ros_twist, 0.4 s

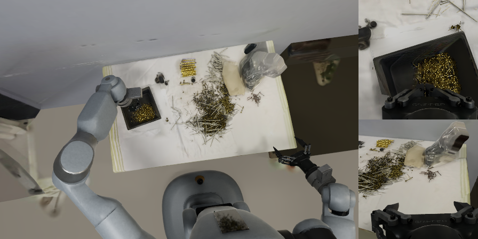R 290 -342 149, 75 22 -62, 28 -96 -1, 102. L 560 268 34, -2 -21 -98, -100 6 0, 4. Camera 276 117 1230, 16 -2 -99, -14 -99 0

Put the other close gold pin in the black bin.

right_twist: {linear: {x: 0.000, y: 0.000, z: 0.000}, angular: {x: 0.00, y: 0.00, z: 0.00}}
right_gripper: {position: 0.102}
left_twist: {linear: {x: 0.002, y: 0.006, z: -0.008}, angular: {x: 0.01, y: 0.00, z: 0.00}}
left_gripper: {position: 0.000}
